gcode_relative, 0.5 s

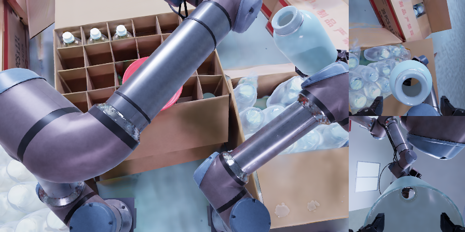R 494 -473 643, 15 71 68, -14 -67 73, 85. L 522 -276 817, -11 -73 -67, -10 -66 74, 88. Camera 36 -1 1291, 36 -2 -93, -3 -100 1

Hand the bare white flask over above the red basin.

T1 G91 G1 X0.0 Y0.0 Z0.0 A0.0 B0.0 C0.0 S87.6
T2 G91 G1 X-2.4 Y-17.8 Z-14.2 A0.4 B-0.4 C-0.5 S87.6
